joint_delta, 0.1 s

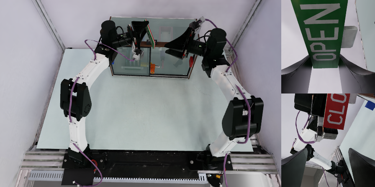R joints 6 97 81 18 -62 68, 405 -91 370, 37 93 2, 39 -14 -91, 68. L joints -19 118 106 15 53 99, 529 3 379, 31 -95 3, 19 3 -98, 42. Camera -169 6 955, 51 2 -86, 2 -100 -2

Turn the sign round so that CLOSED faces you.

R519597611489374637501 L538510558444667502458
